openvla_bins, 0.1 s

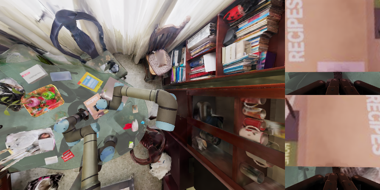R -402 83 876, -37 4 93, -46 -88 -14, 0. L -559 174 843, -8 -11 99, 47 87 14, 0. Camera 996, 23 4 -97

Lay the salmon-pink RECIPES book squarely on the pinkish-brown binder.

130 126 128 128 128 126 1 131 127 129 129 128 126 1
